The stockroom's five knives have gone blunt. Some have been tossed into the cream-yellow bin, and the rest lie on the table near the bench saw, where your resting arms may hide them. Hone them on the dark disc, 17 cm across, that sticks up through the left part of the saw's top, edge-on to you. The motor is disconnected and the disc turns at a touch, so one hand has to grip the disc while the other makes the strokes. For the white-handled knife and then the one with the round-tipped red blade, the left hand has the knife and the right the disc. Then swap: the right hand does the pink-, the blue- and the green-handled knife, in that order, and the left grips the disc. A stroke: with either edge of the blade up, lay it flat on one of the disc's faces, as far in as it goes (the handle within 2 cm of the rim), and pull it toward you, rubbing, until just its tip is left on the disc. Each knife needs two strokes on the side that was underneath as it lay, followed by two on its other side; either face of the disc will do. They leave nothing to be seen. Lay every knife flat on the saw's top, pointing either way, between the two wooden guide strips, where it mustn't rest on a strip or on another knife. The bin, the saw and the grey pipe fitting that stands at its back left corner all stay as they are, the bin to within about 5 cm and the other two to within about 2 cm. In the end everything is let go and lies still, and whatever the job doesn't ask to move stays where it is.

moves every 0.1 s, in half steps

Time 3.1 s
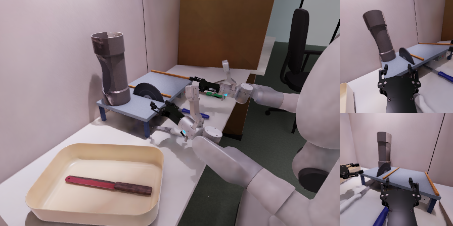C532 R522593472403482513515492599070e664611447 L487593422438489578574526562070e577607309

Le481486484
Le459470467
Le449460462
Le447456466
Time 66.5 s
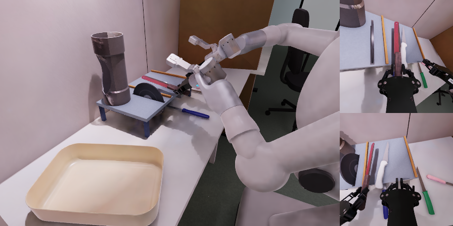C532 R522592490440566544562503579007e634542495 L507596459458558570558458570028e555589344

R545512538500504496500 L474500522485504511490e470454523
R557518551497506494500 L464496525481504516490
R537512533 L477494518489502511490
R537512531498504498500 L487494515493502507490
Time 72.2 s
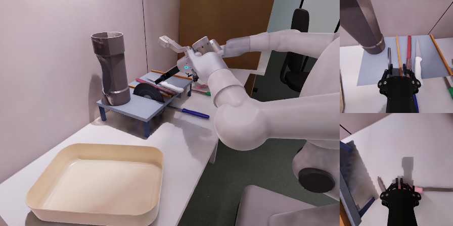C532 R539622543471585544583500555007e633550495 L485584456434560545555499583035e542562352

R500534500e497530494 L446488477501486508500
R499532492 L449512492503492506500
R499526490 L444532505503494506500e503488512
R499516494 L466528503e501488510
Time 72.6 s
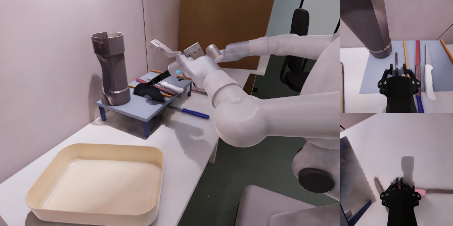C532 R539628543472585544584500555007e633554494 L474588455429558541550500586035e543560353

R503510488 L482514504
R505506484 L487514511
R512504475500498500500 L491512507
R513500469500496500500 L496504502
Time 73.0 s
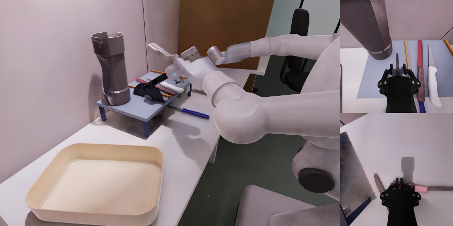C532 R541629539471585544583500556007e636555495 L472591456429557541550500587035e543560354

R519500462500494500500
R525500460500492500500e543512510
R535500461500492500500e551512512
R541502460498492500500
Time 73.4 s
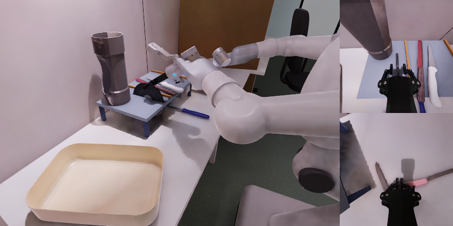C532 R546629531469585542580499560007e645555497 L472590456429557541550500587035e543560354

R547500468498492500500
R552498473500492502500
R557498483500492502500
R557500489500490500500
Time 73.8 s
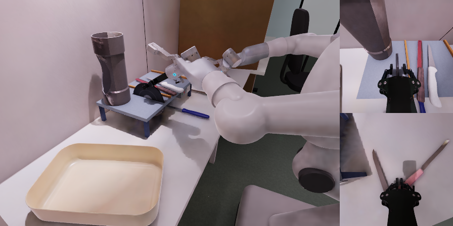C532 R557629527465585540576500565007e657554499 L472590456429557541550500587035e543560354

R558500501500492498500
R557502505500492500500 Le496488498
R549500512500492500500 Le496488498
R543502514500494498500 L498494498
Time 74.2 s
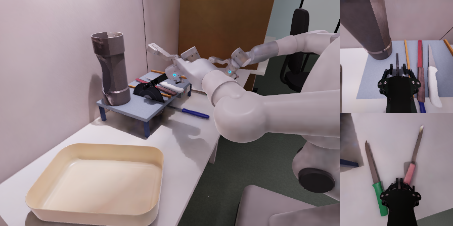C532 R567629528463585538572500570007e667551499 L472591456429557541550501587035e543559354

R529500514
R521500508500496500500
R506482501505498506500
R498466496509500509500
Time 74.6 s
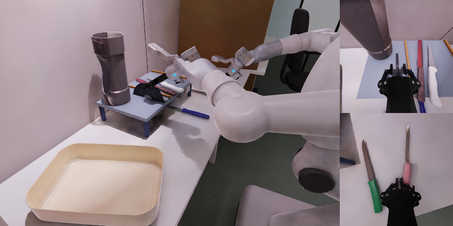C532 R570627530461584539571500571007e672549498 L472591456429557541550500586035e543559354

R500460502511500513512
R505462512513500515512
R509470513511500513509
R506484505507500507500
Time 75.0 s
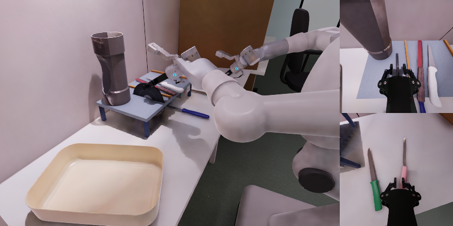C532 R571621532454576546571500571019e678548498 L472590456429557541550500587035e543558354

R509492507506502505518
R509496509506502505518
R511500509505502506512
R509500509505504506500
